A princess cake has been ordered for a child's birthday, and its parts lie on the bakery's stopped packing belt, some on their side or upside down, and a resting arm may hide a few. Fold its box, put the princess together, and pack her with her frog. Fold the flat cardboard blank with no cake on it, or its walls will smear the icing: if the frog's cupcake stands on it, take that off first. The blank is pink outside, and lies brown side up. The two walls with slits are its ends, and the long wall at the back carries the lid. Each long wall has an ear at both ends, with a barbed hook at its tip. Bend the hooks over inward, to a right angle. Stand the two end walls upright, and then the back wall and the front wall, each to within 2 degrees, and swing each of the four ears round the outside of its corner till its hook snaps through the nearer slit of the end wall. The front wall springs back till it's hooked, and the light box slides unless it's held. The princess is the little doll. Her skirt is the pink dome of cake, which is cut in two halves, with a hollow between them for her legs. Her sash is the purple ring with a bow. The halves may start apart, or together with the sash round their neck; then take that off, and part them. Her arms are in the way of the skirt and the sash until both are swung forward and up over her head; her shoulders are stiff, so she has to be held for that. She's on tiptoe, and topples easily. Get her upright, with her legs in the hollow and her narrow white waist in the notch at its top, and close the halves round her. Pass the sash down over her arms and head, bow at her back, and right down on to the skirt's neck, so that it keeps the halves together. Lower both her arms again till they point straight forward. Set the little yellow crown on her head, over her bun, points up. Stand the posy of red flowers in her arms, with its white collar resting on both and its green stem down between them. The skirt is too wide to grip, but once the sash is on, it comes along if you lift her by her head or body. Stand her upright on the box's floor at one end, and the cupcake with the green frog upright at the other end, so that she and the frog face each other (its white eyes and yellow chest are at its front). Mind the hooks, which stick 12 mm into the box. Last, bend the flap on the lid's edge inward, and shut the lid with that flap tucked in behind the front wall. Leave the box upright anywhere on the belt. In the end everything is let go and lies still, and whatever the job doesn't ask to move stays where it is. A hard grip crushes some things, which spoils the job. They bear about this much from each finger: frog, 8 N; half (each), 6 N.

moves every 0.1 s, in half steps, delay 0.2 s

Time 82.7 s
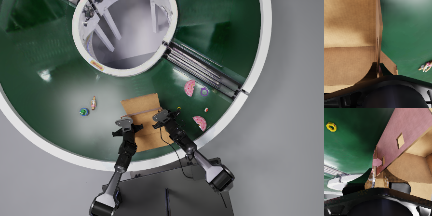C587 R501775262467580550416500445021 L458775245480582554403493475003

R497504497 L497506497
R497504497 L497506497
R499504498 L497506497
R499502498 L497506497
L497506497
L497506497
L497506497
L497506497
L497506497
L497506497
L497506497
R502502499 L497506497
R503502497 L497506497
R503504500500494500508 L497506497
R501504504502490499508 L497506497
R501504510500488500509 L497506497
R503500521500490503500 L497506497
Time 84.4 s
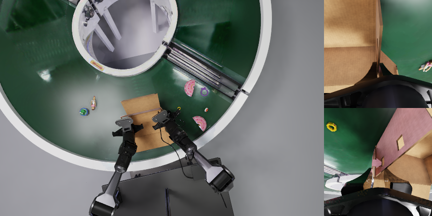C587 R500776260467581549419501442026 L458775245480582554403493475003

R502500527501490504500 L497506497
R502498533501490504500 L497506497
R500496537501490504500 L497506497
R497496540501490504500 L497506497
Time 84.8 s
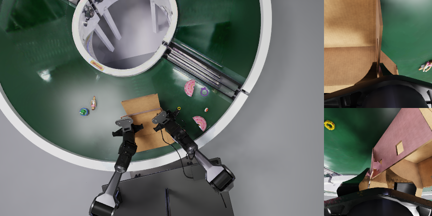C587 R500776259463582544425502434033 L458775245480582554403493475003

R498494534501496504500 L497506497
R500494527 L499506498
R501494520502506506500 L499506498
R505494514502506506500 L499506498
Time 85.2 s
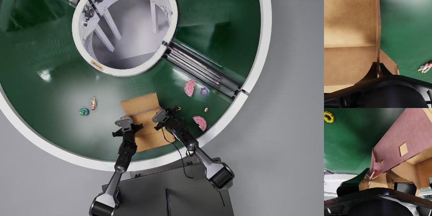C587 R499777261459582541431502428033 L458775245480582554404494473003

R504494510501508507500 L500506497
R505494506500508506500 L499506498
R507496502500508506500 L499506498
R507496499500510506500 L499506498
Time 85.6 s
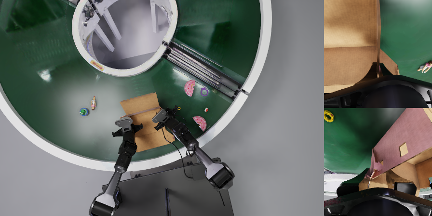C587 R499777261459581541431502427033 L458775245480582554404494473003

R507496496498510504500 L499506498
R509494495498512504500 L499506498
R509494495500514503500 L499506498
R507494496500516503500 L499506498
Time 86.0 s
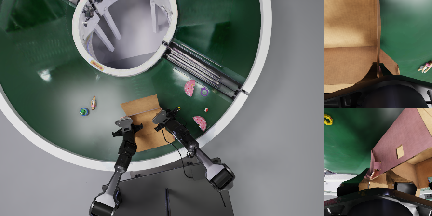C587 R499777260459581542430502429033 L458775245480582554404494473003

R508494501501518504495 L497506497
R508494501500518506495 L497506497
R508494501500518506493 L497506497
R507494502500518506495 L497506497
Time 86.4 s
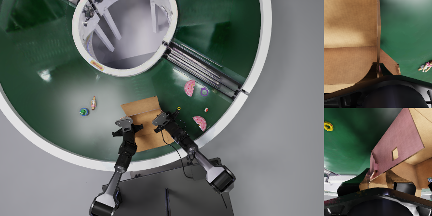C587 R500777257462581544426502433031 L458775245480582554404494474003

R504494505501514504500 L497506497
R502494506501510504500 L497506497
R502494509501506504500 L499506498
R502494509500504503500 L497506497
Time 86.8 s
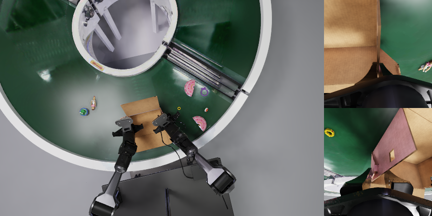C587 R500777256465581547421501438026 L458775245480582554403493475003

R502494509 L497506497
R502494509 L499506498
R502494509 L497506497
R502494509 L497506497
R502494509 L497506497
R502494509 L499506498
R501494507 L499506498
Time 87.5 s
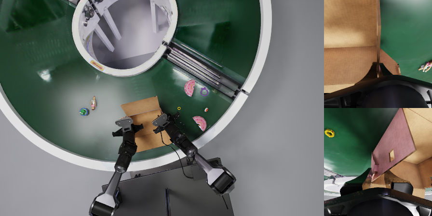C587 R500777256465581547421501439026 L458775245480582554403493475002

R501496507 L497506497
R501496507 L497506497
R501496507 L499506498
R500496506 L497506497
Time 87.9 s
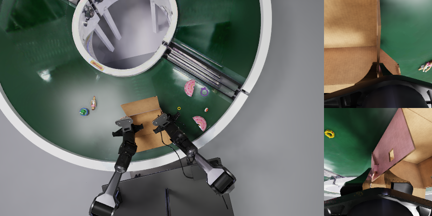C587 R500777256465581546420501439025 L458775245480582554403493475002

R498496504 L497506497
R498496504 L497506497
R500498503 L497506497
L499506498
L497506497
R498496504501502502500 L497506497
R497496508 L497506497
R496496514501508502505 L499506498
R496496520501512502505 L499506498
R496500522500514500500 L497506497
R499506520497514497500 L497506497
R503510519498514494500 L497506497
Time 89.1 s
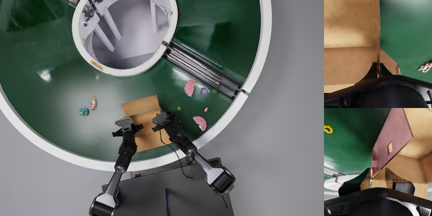C587 R499775259465580549418499443029 L458775245480582554404494474002

R503510519498516494500 L497506497
R504512510498512494493 L497506497
R505512503498506494493 L497506497
R506512495498504494491 L497506497
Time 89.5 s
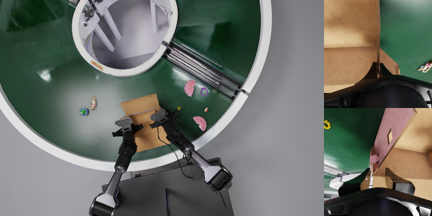C587 R498774263469580552414499450028 L458775245480582554404494474002

R508512491499502496494 L497506497
R509514486499504496495 L497506497
R508514482 L497506497
R508512482499506496500 L497506497
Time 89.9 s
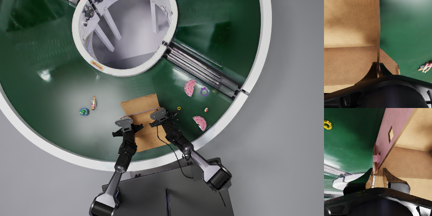C587 R498774263470580552412499452018 L458775245480582554404494474002

R508512482496510495500 L497506497
R507512483496512495500 L497506497
R508512482496514495500 L497506497
R508512485498514494500 L497506497
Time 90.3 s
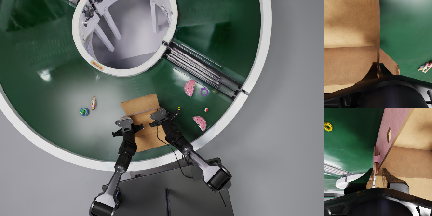C587 R499774263472579554410499455017 L458775245480582554404494474002

R509510486498514494500 L497506497
R508510488498516494494 L497506497
R508510491498516494494 L497506497
R508512491498516494495 L497506497
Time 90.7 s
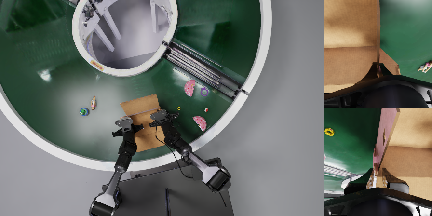C587 R499774262476580556407498463016 L458775245480582554404494474002

R505510490498514494500 L497506497
R504510489498514494500 L497506497
R504510489499514493500 L497506497
R504510489499510493500 L497506497
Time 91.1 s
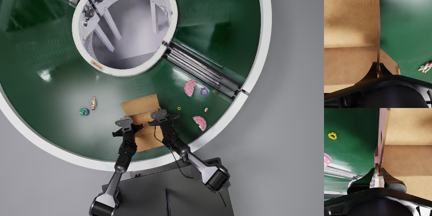C587 R500774263481580557404498471011 L458775245480582554404494474002

R504510489499504493500 L497506497
R504510489499500493500 L497506497
R504510489499500493500 L497506497
R504510489499500493500 L497506497
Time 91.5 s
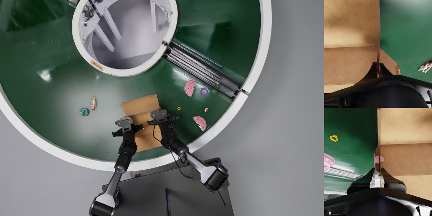C587 R500774263484580558403498476011 L458775245480582554404494474002

R502510490499500493489 L497506497
R503508492499500496489 L497506497
R507508496 L497506497
R506508498 L497506497
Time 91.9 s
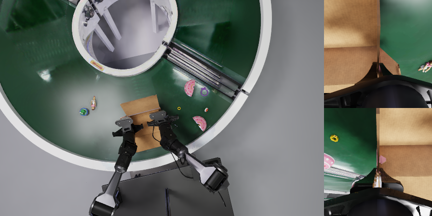C587 R500774262485580558403500475004 L458775245480581555404494474002

R506506498 L497506497
R506510498 L497506497
R504512499 L497506497
R504510499 L497506497
R504510499 L497506497
R504510499 L497504497
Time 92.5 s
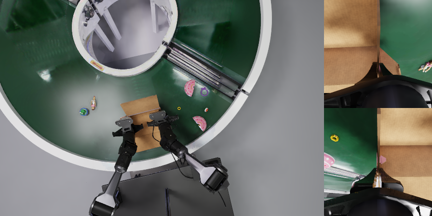C587 R500774261485580558403500475004 L458775245480581555404494474002

R504510499 L497506497
R504510499 L497506497
R504510499 L497506497
R504510499 L497506497
R504508499 L497506497
R504508499 L497506497
R504508499 L497506497
R504508499 L497506497
R504508499 L497506497
R504508499 L497506497
R504508499 L497506497
R504508499 L497506497
R504508499 L497506497
R504508499 L497506497499496498537
R504508499 L497506497499498498537
R504508499 L498496501502498499526
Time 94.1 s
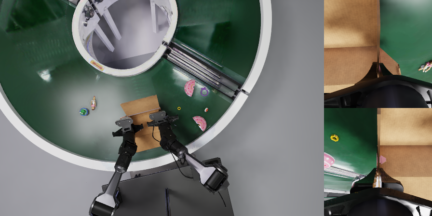C587 R500774261485580558403500475004 L458776244480582554404493474007

R504508499 L502468511509502498507
R504508499 L505462514510502496500
R504508499 L505464514509502498500
R504508499 L504472510507502499500
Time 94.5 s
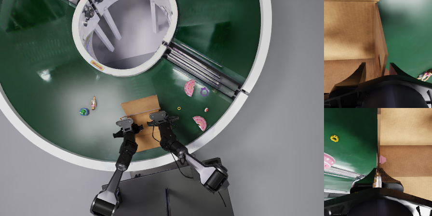C587 R500774261485580558403500476004 L457781242479584549404492473038

R504508499 L501486504
R504508499 L500496500
R504508499 L500484500
R504508499 L500468500
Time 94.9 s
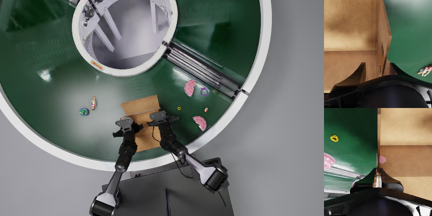C587 R500774261485580558403500476004 L458777244480583552404494472038

R504508499 L498450501503506500500
R504508499 L500440500504510499500
R504508499 L499452514507524499500
R504508499 L494468529510536499500
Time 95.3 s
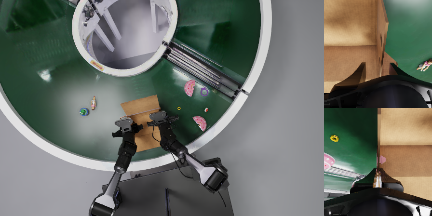C587 R500774261485580558403500476004 L458772244481582554403494475038

R504508499 L491486542513542499512
R504508499 L494490548514544498512
R504508499 L500494537513530497507
R504508499 L501500534511526498512
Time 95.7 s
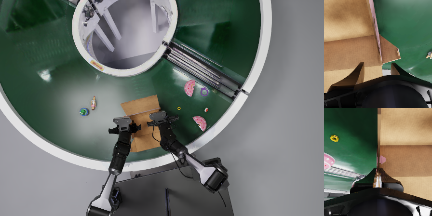C587 R500774261485580558403500476004 L457767247491580559400494493046

R504508499 L503506534512522495511
R504508499 L502508536512522495506
R504508499 L504508529509514495500
R504508499 L503510524508512493512
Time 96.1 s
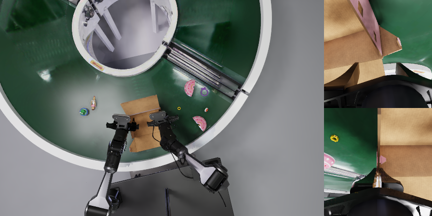C587 R500774261485580558403500476004 L456766251501578563401494509060

R504506499 L503514521508512493512
R504508499 L501516523510514494506
R504508499 L503516521509514495500
R504508499 L501514520509508495500
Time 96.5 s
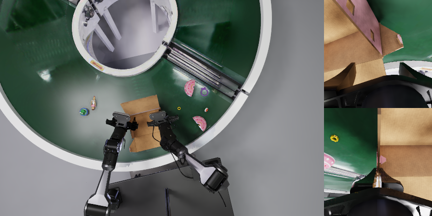C587 R500774261485580558403500476004 L456767253508577564402494519072

R504506499 L502510517508504493500
R504508499 L500506516506500492500
R504508499 L502504514506498492500
R504508499 L502504514505496493500
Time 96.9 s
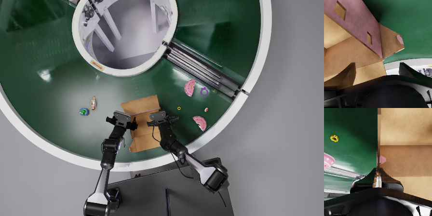C587 R500774261485580558403500476004 L456769254512576564404493527072

R504508499 L501504513505494493500
R504508499 L501502513505494493500
R504508499 L501502510505494493500
R504508499 L501500507502496496500
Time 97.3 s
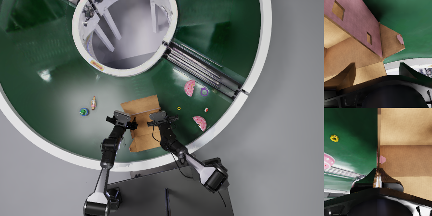C587 R500774261485580558403500476004 L456769255514575565404494527072

R504508499
R504508499
R504508499
R504508499 L498496501
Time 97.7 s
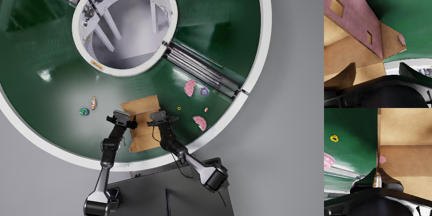C587 R500774261485580558403500476004 L456770256514574566403495525072

R504508499
R504506499
R504506499
R504508499
R504508499
R504508499
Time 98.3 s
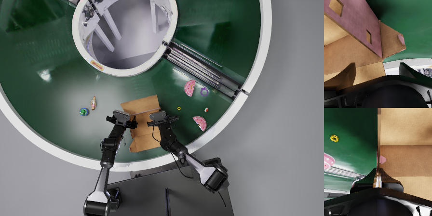C587 R500774261485580558403500476004 L456770256514574566403495525072

R504508499
R504506499 L501512502
R504508499 L500522503
R504508499 L501530504
R504508499 L498536504
R504506499 L498530501
R504506499 L500518500
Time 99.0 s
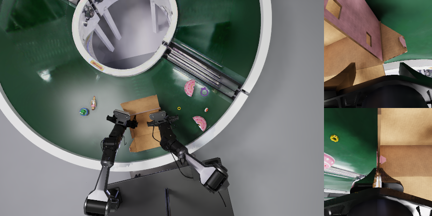C587 R500774261485580558403500476004 L456772257514574566403496525072

R504506499 L499510493502496499500
R504508499 L501506486502494499500
R504508499 L500506484502482499500
R504508499 L501498486502470499500
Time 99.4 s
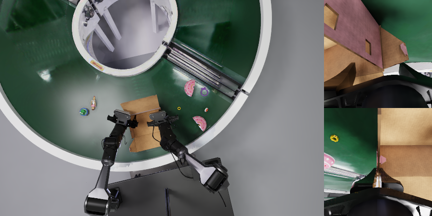C587 R500774261485580558403500476004 L456775257513574566403496525072

R504508499 L499494490502462499493
R504506499 L498496491502460499493
R504508499 L495496488502458499484
R504508499 L497498484500458500488
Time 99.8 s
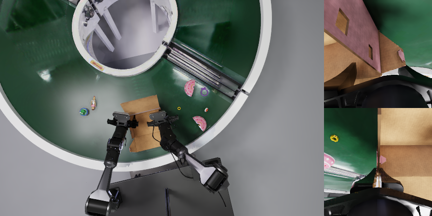C587 R500774261485580558403500476004 L455776255502574567400496507068

R504506499 L494498484498458501482
R504506499 L490496485498458501488
R504506499 L494496484498468501483
R503506500 L498498483498480504489
